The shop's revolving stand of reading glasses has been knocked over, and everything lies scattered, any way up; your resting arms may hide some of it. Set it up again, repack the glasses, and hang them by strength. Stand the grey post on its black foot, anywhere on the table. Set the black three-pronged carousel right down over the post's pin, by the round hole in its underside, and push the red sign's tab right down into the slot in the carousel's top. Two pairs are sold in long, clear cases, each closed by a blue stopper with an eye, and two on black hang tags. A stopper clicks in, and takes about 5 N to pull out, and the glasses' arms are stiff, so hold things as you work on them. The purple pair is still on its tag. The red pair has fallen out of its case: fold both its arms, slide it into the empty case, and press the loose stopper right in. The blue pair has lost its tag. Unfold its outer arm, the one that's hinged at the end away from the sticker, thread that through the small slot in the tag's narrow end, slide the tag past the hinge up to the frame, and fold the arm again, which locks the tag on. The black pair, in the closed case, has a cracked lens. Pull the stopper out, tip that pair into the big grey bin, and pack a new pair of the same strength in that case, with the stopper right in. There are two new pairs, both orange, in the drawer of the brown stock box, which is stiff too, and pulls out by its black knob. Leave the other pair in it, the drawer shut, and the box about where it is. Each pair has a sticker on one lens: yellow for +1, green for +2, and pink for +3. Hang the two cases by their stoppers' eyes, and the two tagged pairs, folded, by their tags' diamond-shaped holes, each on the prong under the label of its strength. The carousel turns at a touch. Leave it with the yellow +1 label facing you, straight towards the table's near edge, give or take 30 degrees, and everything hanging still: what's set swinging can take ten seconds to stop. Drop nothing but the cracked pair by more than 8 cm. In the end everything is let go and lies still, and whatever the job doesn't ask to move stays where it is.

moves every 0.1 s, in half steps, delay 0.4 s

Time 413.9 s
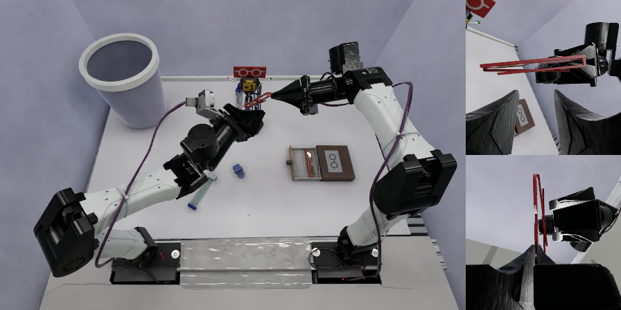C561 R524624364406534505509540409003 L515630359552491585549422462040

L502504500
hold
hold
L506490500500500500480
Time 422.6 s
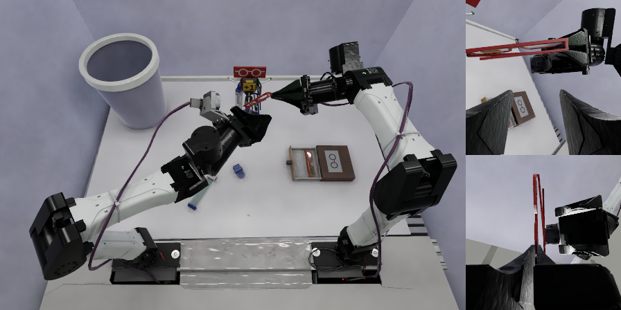C561 R524624365406534505509540409003 L515630354555500583556426463054

L463578483465526547500
L465572483465526545500
L463578483465526547500
L463588483463526549500
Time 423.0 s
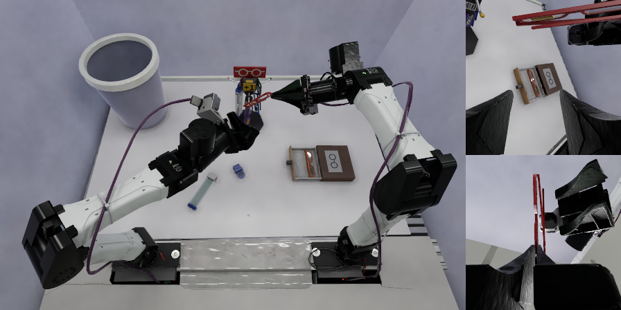C561 R524624365406534505509540409003 L509647353559528575570436469054

L459590481461526549500
L457586481461526549500
L455582481463526547500
L453578481463524547500
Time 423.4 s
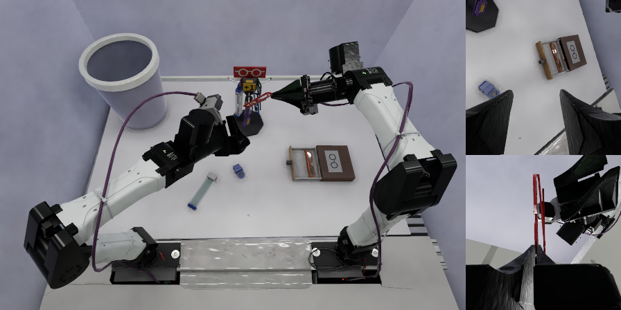C561 R524624365406534505509540409003 L504655351559547566578445470054

L450578480463524545500
L450576480463524545500
L451574482463524545500
L448574480463522547500
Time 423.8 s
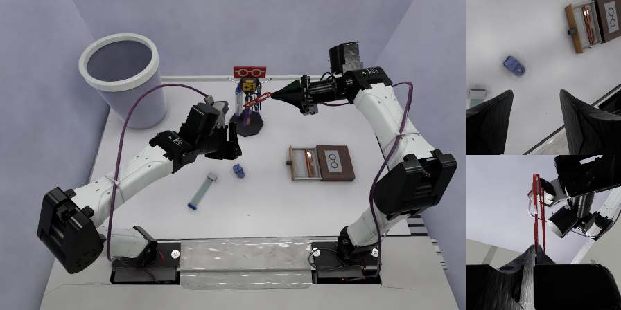C561 R524624365406534505509540409003 L499668350551569550586460468054

L446572480463522547500
L442570480463520547500
L443566484465518545500
L445556486469516540500
